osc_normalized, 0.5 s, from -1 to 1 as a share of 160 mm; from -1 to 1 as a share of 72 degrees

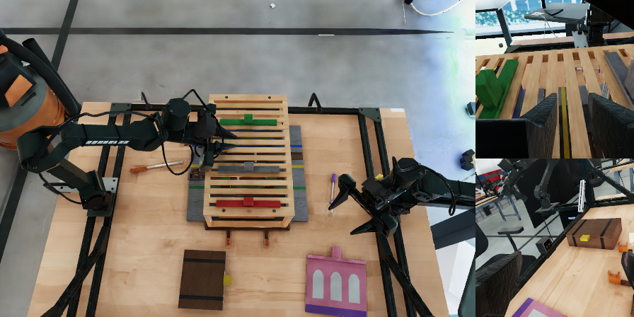R -89 -256 216, -54 84 -10, 82 49 -29, 80. L 130 35 219, 2 -94 -33, -100 0 -6, 24. Camera -297 12 1047, 41 1 -91, 2 -100 0

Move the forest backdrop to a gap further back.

[0.000, 0.000, 0.000, 0.000, 0.000, 0.000, -1.00, 0.446, -0.021, -0.038, -0.012, 0.048, 0.014, 0.39]
